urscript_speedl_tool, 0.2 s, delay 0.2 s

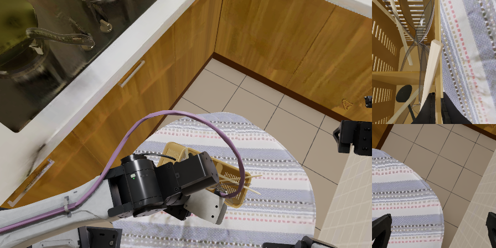R 393 552 211, 6 89 45, 100 -2 -9, 90. L 19 615 99, 37 92 12, -38 27 -89, 4. Camera 854, 0 92 40, 100 0 0

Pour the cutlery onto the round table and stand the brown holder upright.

speedl(in_tool([0.000, 0.000, 0.000, 0.00, 0.00, 0.00]), a=5) # right
rq_move(0) # right
speedl(in_tool([0.016, -0.011, 0.001, -0.10, -0.13, 0.71]), a=5) # left
rq_move(255) # left
